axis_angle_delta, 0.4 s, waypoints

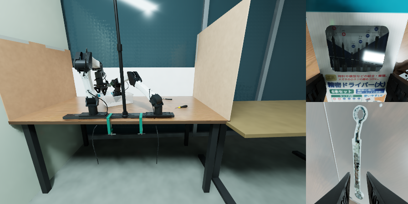R 419 193 33, 35 28 -89, -74 -50 -45, 24. L 207 253 152, 4 -4 -100, -55 -84 1, 74. Camera -893 -193 369, 97 -2 -26, -2 -100 0

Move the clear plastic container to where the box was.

right position: -0.1 -0.9 10.6; rotation: 0.88 -0.46 0.07 3.3; gripper: 2.5
left position: 0.0 0.0 0.0; gripper: 5.5
